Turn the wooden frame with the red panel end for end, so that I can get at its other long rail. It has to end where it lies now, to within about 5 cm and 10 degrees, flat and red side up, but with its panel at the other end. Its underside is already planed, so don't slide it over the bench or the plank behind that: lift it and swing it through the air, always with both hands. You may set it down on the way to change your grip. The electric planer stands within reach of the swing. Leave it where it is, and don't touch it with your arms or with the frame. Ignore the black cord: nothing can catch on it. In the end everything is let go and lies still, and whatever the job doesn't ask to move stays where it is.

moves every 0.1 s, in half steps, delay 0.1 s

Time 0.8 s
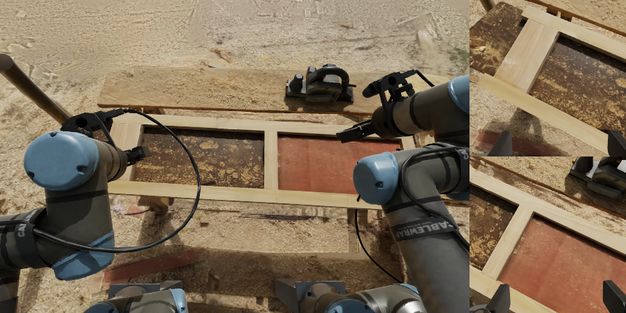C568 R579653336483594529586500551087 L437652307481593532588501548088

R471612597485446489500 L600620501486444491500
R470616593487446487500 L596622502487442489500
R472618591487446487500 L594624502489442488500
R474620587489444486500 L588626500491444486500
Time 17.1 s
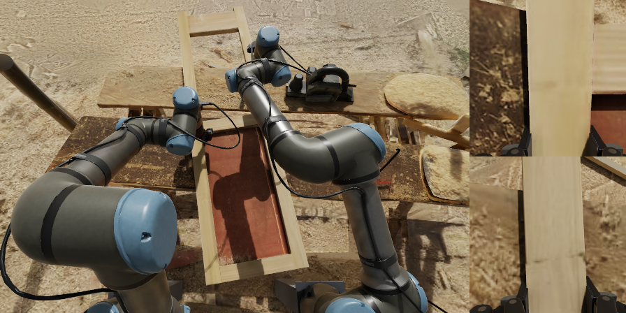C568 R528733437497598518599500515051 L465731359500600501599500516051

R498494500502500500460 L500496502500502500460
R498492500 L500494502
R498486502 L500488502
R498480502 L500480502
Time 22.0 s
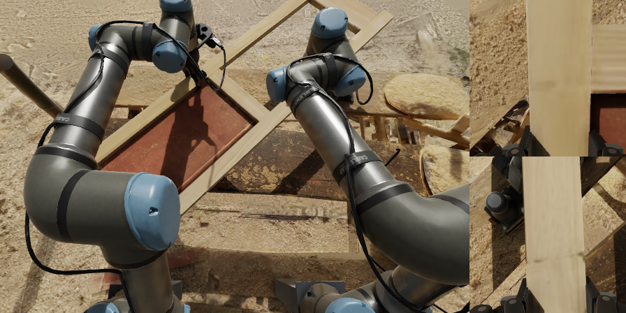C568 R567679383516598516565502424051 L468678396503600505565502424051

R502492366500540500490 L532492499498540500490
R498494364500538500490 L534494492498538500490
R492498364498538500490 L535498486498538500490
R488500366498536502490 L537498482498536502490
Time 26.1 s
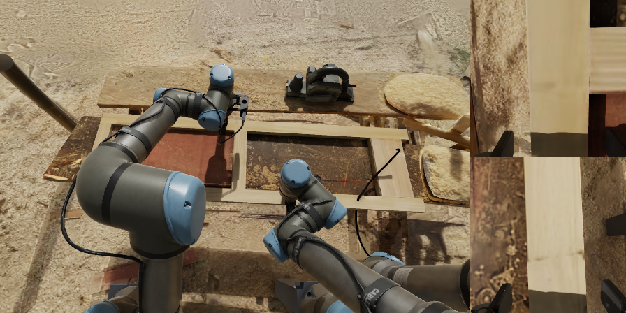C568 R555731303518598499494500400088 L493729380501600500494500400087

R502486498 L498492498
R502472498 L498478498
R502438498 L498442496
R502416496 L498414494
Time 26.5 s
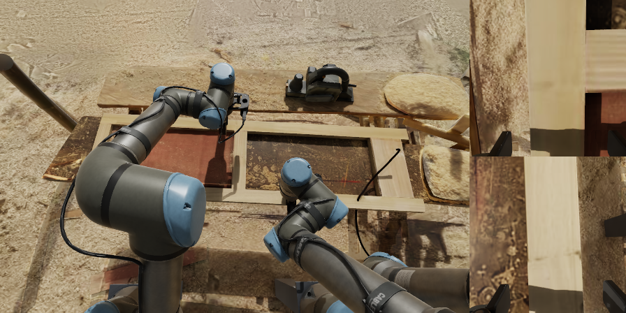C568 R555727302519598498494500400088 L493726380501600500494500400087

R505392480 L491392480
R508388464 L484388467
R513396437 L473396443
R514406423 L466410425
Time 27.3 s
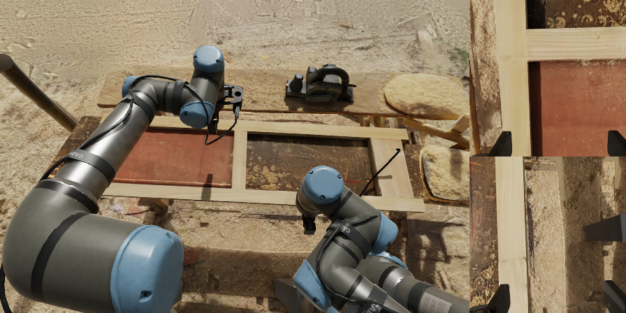C568 R560695281518598499494500400088 L484694360501600500494500400087

R507492474 L489494476
R503498488 L493500488
L498504498
L498504498
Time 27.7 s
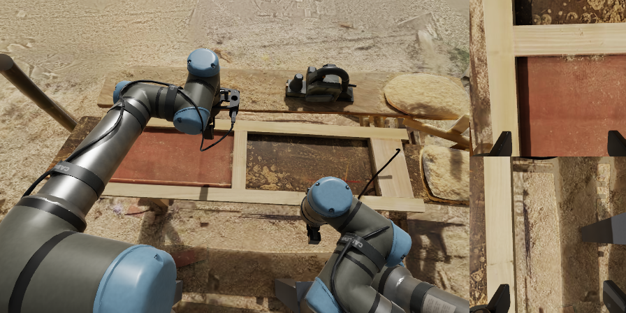C568 R560694278518598499494500400088 L483692357501600500494500400087

L498504498
hold
hold
hold
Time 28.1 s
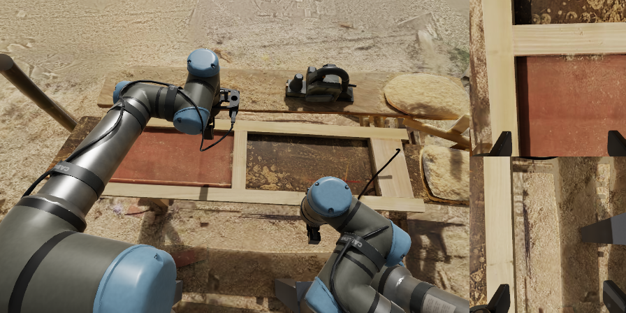C568 R560694278519598499494500400088 L483692357501600500494500400087

hold
hold
hold
hold
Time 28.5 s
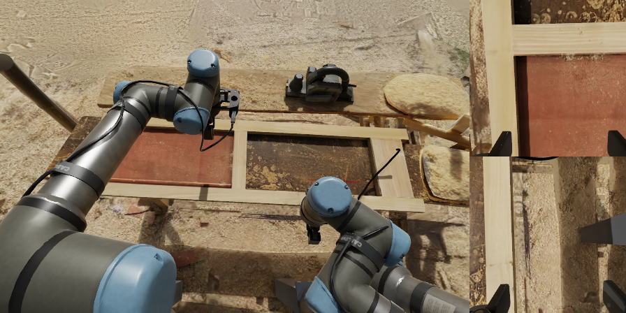C568 R561694278519598498494500400088 L483693357501600500494500400087

hold
hold
hold
hold
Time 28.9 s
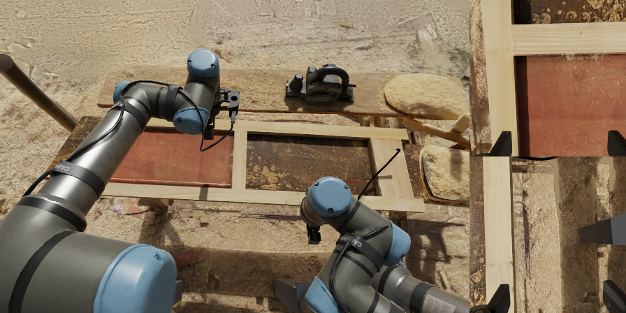C568 R561694278519598498494500400088 L483693357501600500494500400087

done
